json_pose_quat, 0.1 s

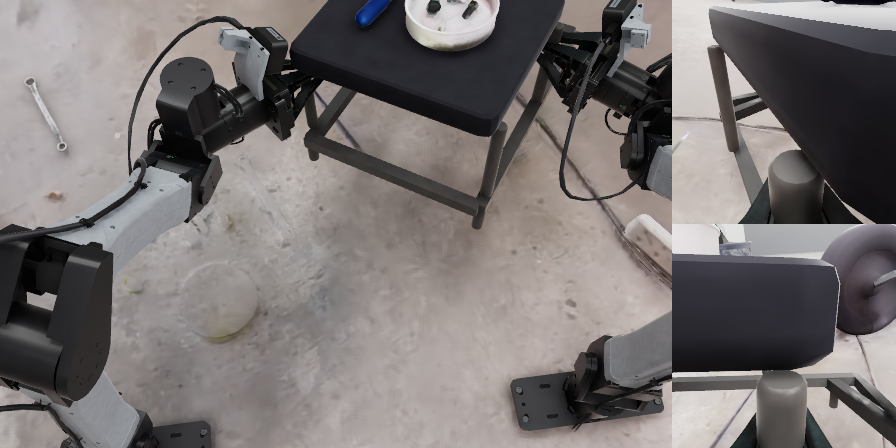R 422 -281 243, 69 72 -2, 72 -69 -11, 15. L 431 13 226, 50 -86 -11, -84 -51 19, 15. Camera -39 39 883, 36 -4 -93, -13 -99 -1
{"right": {"position": [0.422, -0.281, 0.243], "rotation": [0.312, -0.672, -0.244, -0.626], "gripper": 0.015}, "left": {"position": [0.431, 0.013, 0.226], "rotation": [0.389, 0.677, -0.308, 0.543], "gripper": 0.015}}

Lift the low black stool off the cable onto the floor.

{"right": {"position": [0.447, -0.248, 0.258], "rotation": [0.301, -0.614, -0.332, -0.650], "gripper": 0.000}, "left": {"position": [0.419, 0.043, 0.276], "rotation": [0.334, 0.624, -0.308, 0.636], "gripper": 0.000}}
